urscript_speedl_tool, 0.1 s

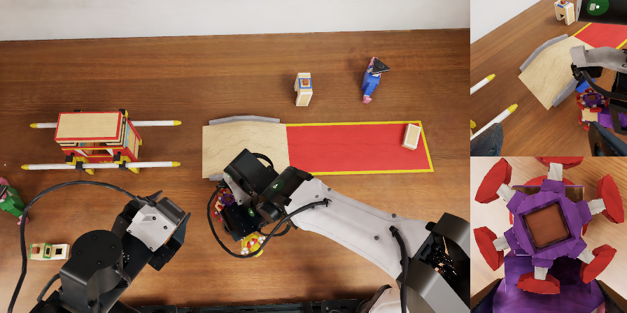R 8 732 131, -36 93 -8, 80 35 48, 60. L -109 576 129, 43 48 76, 79 21 -58, 60. Camera 793, 0 93 36, 100 0 0

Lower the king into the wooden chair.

speedl(in_tool([0.027, 0.000, -0.059, 0.30, -0.13, 1.16]), a=5) # right
rq_move(203) # right
speedl(in_tool([0.064, 0.107, 0.015, -0.36, 0.48, 0.53]), a=5) # left
rq_move(93) # left
